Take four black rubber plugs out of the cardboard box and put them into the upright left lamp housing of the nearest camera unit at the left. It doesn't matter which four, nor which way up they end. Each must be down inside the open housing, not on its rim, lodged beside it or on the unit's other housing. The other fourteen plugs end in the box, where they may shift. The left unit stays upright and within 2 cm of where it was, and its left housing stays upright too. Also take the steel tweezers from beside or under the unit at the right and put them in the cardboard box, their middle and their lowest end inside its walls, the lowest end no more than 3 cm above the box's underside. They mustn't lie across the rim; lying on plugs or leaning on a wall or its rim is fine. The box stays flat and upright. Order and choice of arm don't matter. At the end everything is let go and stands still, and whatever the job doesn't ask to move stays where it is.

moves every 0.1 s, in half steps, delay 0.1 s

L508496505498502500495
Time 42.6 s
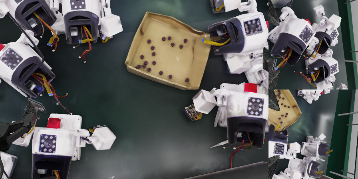C578 R582661318465558574590499543095e592653200 L417697291507559580599502490095e450649164

L515492507498502500495
L534480519496506502484e462494502
L548474525494510501486e447494511
L560476528494514503478
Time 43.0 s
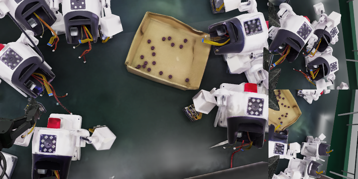C578 R582661318465558574590499543095e592653200 L421695293509561578599502488086e446649165

L563482530494512501484
L567494532494512501481
L567502532494510501487
L569510531492510499483e476510544
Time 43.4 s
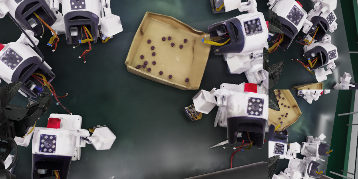C578 R582661318465558574590499543095e592653200 L434694299514566574598502480063e440650171

L569508531494512501488e475510548
L567510530494512503483
L570514529492512501488
L569512531492512499483
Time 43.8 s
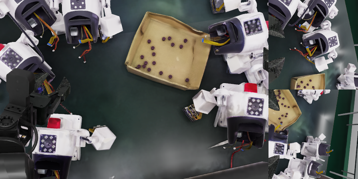C578 R582661318465558574590499543095e592653200 L447696304518570569596502473045e437653180

L565510532494510501488
L565514530494510501486
L570518529494510499491
L566522528494508501493
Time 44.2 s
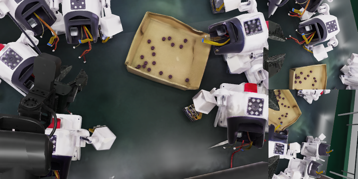C578 R582661318465558574590499543095e592653200 L461699310523574564594501466028e438655192

L564526528494508501500
L564530528494508499500
L562532528494508499500
L562532528494508501500e513502549
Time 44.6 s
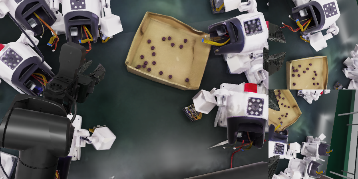C578 R582661318465558574590499543095e592653200 L473705315525576559592499461024e442657201

L561530530496508502500e513500551
L559530530496508502500
L562530528494506499500
L562530528494506499500
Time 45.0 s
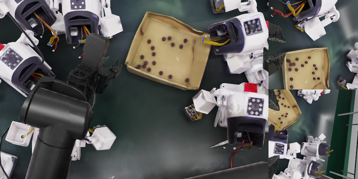C578 R582661318465558574590499543095e592653200 L485712320528579555590499457023e445658211

L562530528496508500500
L562530528496508502500e517490552
L560530528494506501500e517488556
L557528532496508502500
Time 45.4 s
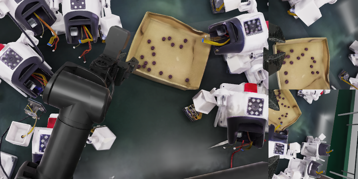C578 R582661318465558574590499543095e592653200 L497719325530581550588497453023e451657220

L559530530496508502500
L558532526494506501500
L550526523496506500500
L534518519e504482541
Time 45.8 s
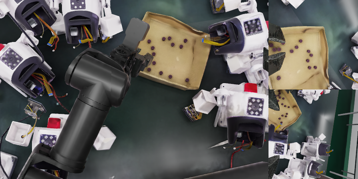C578 R582661318465558574590499543095e592653200 L509725330532583546586496449023e457654230

L523520516498502502500e496482538
L510520519
L512516517
L515512511
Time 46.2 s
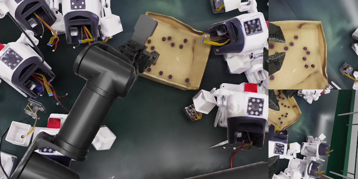C578 R582661318465558574590499543095e592653200 L513729334532584545585496448023e458651237

L511512509500502500500e492486523
L507508507e486486523
L495508510
L499510510
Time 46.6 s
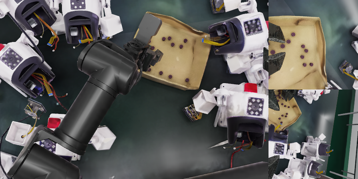C578 R582661318465558574590499543095e592653200 L516731335532584544585495447023e458649240

L505512509
L507508507e494488520
L504502502e491490515
L492502503
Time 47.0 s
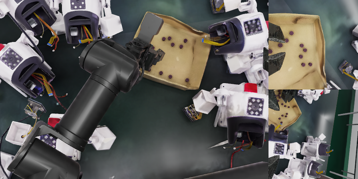C578 R582661318465558574590499543095e592653200 L518732336533584544585494447023e458648242

L494502503
hold
hold
hold
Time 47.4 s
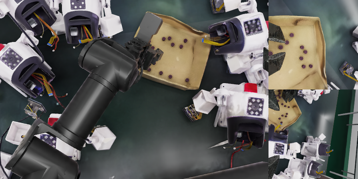C578 R582661318465558574590499543095e592653200 L517733337532584544585495447023e458647243

hold
L500518500498500502500
L502536498496500504500
L504542496494500501500
L504536498
L500530500498500502500e506486519
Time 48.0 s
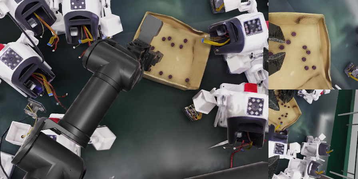C578 R582661318465558574590499543095e592653200 L517739337531585542585495447023e461646245

L502520496e502486518
L496516502
L494516501
L500516498
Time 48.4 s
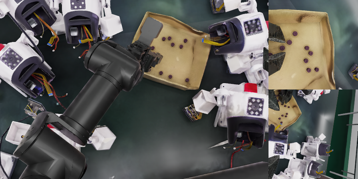C578 R582661318465558574590499543095e592653200 L517744336531586542585495447023e462644248

L506514499
L500514502
L498514502
L498506502500500502485
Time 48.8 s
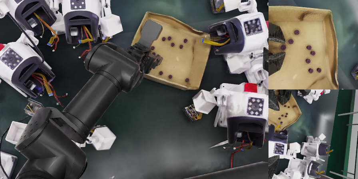C578 R582661318465558574590499543095e592653200 L517747336531586541585494447023e462643249

L498502500500500502485
L500500498500500502489
hold
L502502496
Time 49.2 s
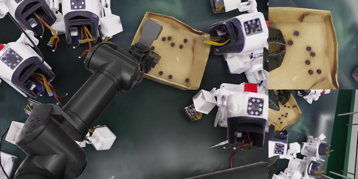C578 R582661318465558574590499543095e592653200 L517747337530586542585496447011e462642251

L502502498
hold
hold
hold
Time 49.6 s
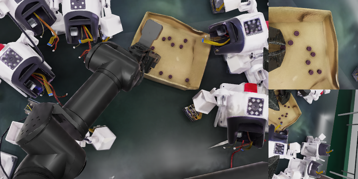C578 R582661318465558574590499543095e592653200 L517747337530586542585496447011e462641251

hold
L500486498
L500470498
L483442490500502500500
L465424483
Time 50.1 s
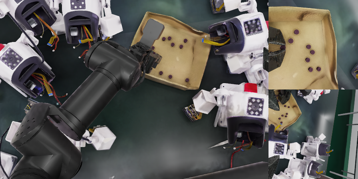C578 R582661318465558574590499543095e592653200 L517743335530586541584496447011e458642250

L441422468498502502500
L430428453496504504500
L419432448497506506500
L417432448497506506500
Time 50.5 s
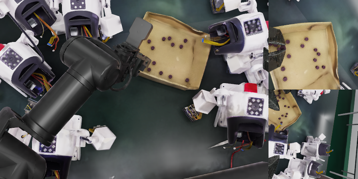C578 R582661318465558574590499543095e592653200 L505729327529588537583496445011e440643244

L417434446497504506500
L417434448497504506500
L417434446496504504500
L415434448497504506500
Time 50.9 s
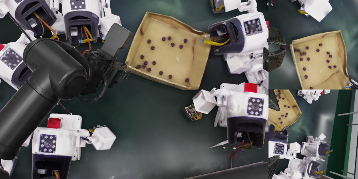C578 R582661318465558574590499543095e592653200 L489716314527590533581497442011e424640237

L413434448497504506500
L415434446497504506500e419442468
L413434448497504508500e416430470
L410434449497504508500
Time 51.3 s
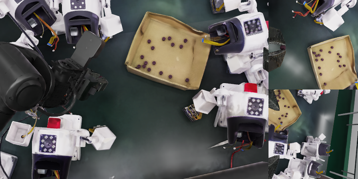C578 R582661318465558574590499543095e592653200 L473703302525592529580497439011e409631229

L413434448497504506500
L413436448497504508500
L422452452497504508500e442416456
L435466460498504504500e452416457
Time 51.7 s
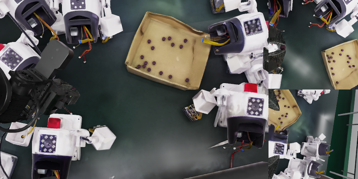C578 R582661318465558574590499543095e592653200 L457691291523594525578498437011e396618221

L451478469
L451488469500502504500
L445496461498502504500
L436500456495502506500
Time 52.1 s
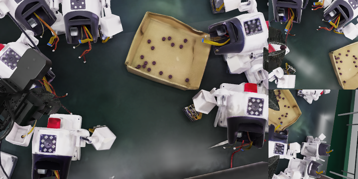C578 R582661318465558574590499543095e592653200 L446687284522595524576499435011e389605212

L438500454495502506500
L444502457
L450504459498502504500
L461504466
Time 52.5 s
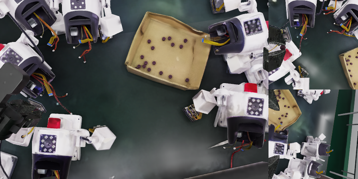C578 R582661318465558574590499543095e592653200 L434687276519596522575500434011e386592203

L470502473
L472502477498502502500
L476502480
L481500484
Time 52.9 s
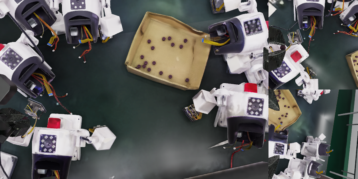C578 R582661318465558574590499543095e592653200 L428688272518596521574500433011e385584198

L485500487
L487500489
L489500489498500502500
L487500491
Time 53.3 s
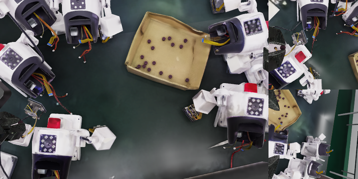C578 R582661318465558574590499543095e592653200 L426688269518596520574500433011e386580196

L487500491
L491500493
L495500493
hold
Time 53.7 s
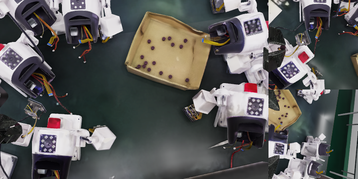C578 R582661318465558574590499543095e592653200 L424688268517597520574500433011e386579195

hold
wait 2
L500510500
L500520500
L500524498
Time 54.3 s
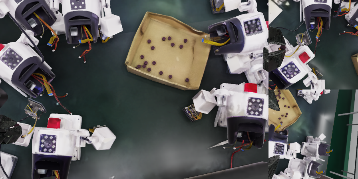C578 R582661318465558574590499543095e592653200 L423689268517597520574500433011e386579195

L500514498
L498512500
L498514502
L500516500
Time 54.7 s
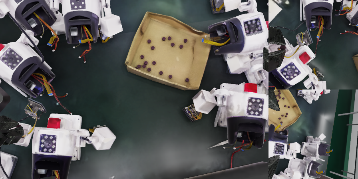C578 R582661318465558574590499543095e592653200 L423692267517597519574500433011e386580196

L500516500
L498516500
L498510500500502500507
L500504500500502500507
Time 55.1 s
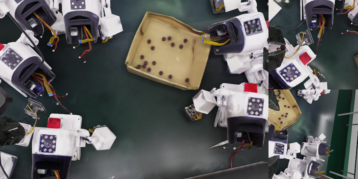C578 R582661318465558574590499543095e592653200 L423695267517597519574500433012e386582196

L502502502500500500505
hold
hold
hold
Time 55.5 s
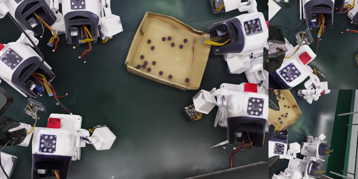C578 R582661318465558574590499543095e592653200 L423695267518597519573500432017e386582196

hold
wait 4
L502484502
L504470504
L516462518502500498500
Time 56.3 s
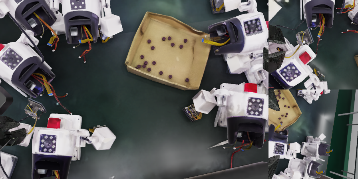C578 R582661318465558574590499543095e592653200 L424694267517597519574500433017e385583197

L528462527502498498500
L544478542506498497500
L553494553508498497500
L558506550507496495500
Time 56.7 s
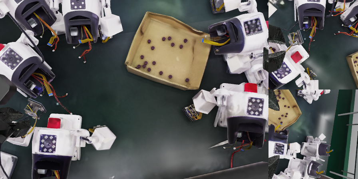C578 R582661318465558574590499543095e592653200 L430689273518596521575500434017e386587199

L557506552507496495500
L555508551507496495505
L559506554507496495505
L557508552506496497506
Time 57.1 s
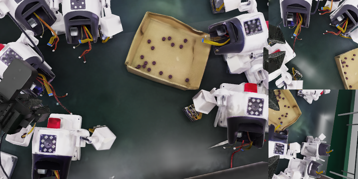C578 R582661318465558574590499543095e592653200 L441691283520594526577501436019e388601208

L557508552507496495500
L556514547505496494500
L554520543504496496500
L557528539505496494500
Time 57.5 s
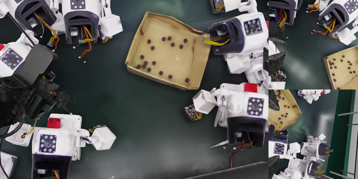C578 R582661318465558574590499543095e592653200 L452693293522593531579502439023e393613216

L555532537505496494500
L553536537506494497500
L557536537505496494500
L557536535505496494500
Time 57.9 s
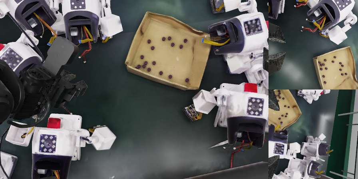C578 R582661318465558574590499543095e592653200 L462699302523591535582502442024e400623223

L555534537504496496500
L555536535504496496500
L555536537505496494500
L555534537505496494500
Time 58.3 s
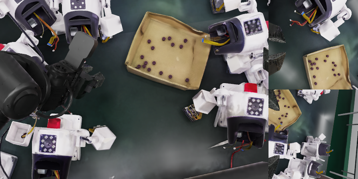C578 R582661318465558574590499543095e592653200 L473706310524589539583502445024e408631228

L555536535505496494500
L555534537504496496500
L555536535504496496500
L555534537506496497500
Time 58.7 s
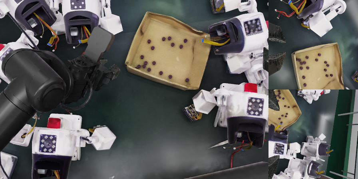C578 R582661318465558574590499543095e592653200 L483713318525586543585501448024e416637233

L553536535504494496500
L555536535505496494500
L555534539505496494500
L553534537504496496500e559524516
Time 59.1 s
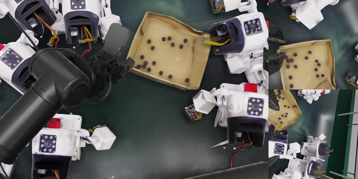C578 R582661318465558574590499543095e592653200 L494720326526584548587501451024e427641237

L555534537506496497500e563522514
L557536535505494494500
L553538535504496496500
L549536533504498496500
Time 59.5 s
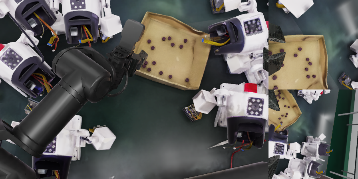C578 R582661318465558574590499543095e592653200 L504727334526581552589501454024e438645240

L542534528502498496500
L528526519
L521522514
L517522514502498500500
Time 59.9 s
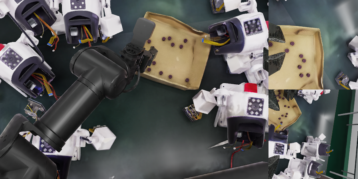C578 R582661318465558574590499543095e592653200 L512733339527580554589499455024e448645244

L513522509
L513518507
L509514507
L507508507e507490515
